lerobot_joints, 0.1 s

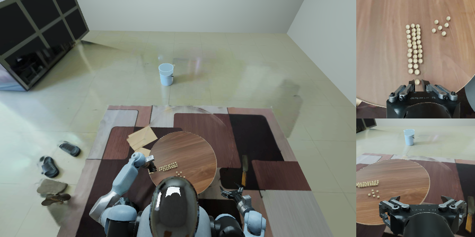R joints -111 78 72 135 18 -33 -39, 291 -331 248, 77 22 -60, 26 -97 -3, 104. L joints 43 -55 -5 -89 26 36 71, 435 196 35, 11 -32 -94, -94 -33 0, 20. Camera -43 -9 1356, 62 3 -78, 6 -100 1
{"right_j1.pos": -111.4, "right_j2.pos": 77.8, "right_j3.pos": 72.3, "right_j4.pos": 135.0, "right_j5.pos": 18.4, "right_j6.pos": -32.8, "right_j7.pos": -39.4, "right_grip.pos": 100, "left_j1.pos": 43.0, "left_j2.pos": -54.5, "left_j3.pos": -4.7, "left_j4.pos": -89.0, "left_j5.pos": 25.6, "left_j6.pos": 35.9, "left_j7.pos": 71.1, "left_grip.pos": 19}

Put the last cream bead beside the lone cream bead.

{"right_j1.pos": -111.4, "right_j2.pos": 77.8, "right_j3.pos": 72.3, "right_j4.pos": 135.0, "right_j5.pos": 18.4, "right_j6.pos": -32.8, "right_j7.pos": -39.4, "right_grip.pos": 100, "left_j1.pos": 43.0, "left_j2.pos": -54.5, "left_j3.pos": -4.8, "left_j4.pos": -88.7, "left_j5.pos": 25.6, "left_j6.pos": 35.8, "left_j7.pos": 71.0, "left_grip.pos": 20}
